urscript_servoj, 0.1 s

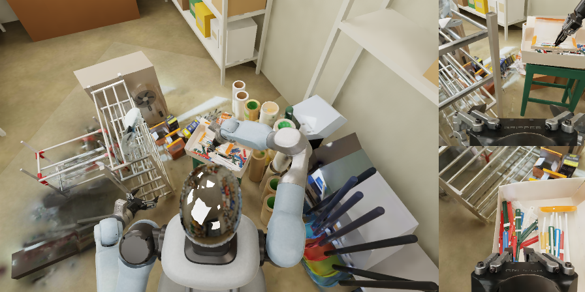R joints 38 78 -97 68 92 -33 -17, 598 61 510, 16 38 -91, 91 -42 -2, 18. L joints 108 -79 -72 -137 -16 34 42, 299 322 580, 79 -23 -57, -28 -96 1, 104. Camera -172 -21 1708, 56 2 -83, 5 -100 1
servoj([0.6585, 1.3541, -1.6850, 1.1808, 1.6062, -0.5742, -0.3008]) # right
rq_move(210) # right
servoj([1.8854, -1.3870, -1.2647, -2.3848, -0.2716, 0.5911, 0.7383]) # left
rq_move(0) # left

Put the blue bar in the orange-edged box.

servoj([0.6005, 1.4035, -1.6981, 1.0854, 1.6067, -0.5870, -0.4064]) # right
rq_move(208) # right
